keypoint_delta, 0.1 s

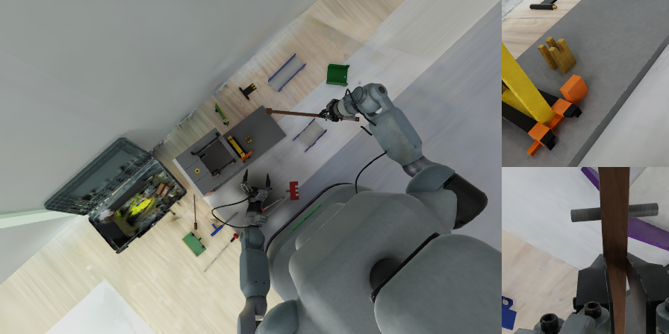R 309 1154 297, -34 94 4, -9 1 -100, 12. L 32 1192 51, 8 28 96, 91 38 -19, 101. Camera 1283, 0 100 6, 100 0 0

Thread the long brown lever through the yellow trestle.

R465500517495500474504500498 L500500500501500499501500501
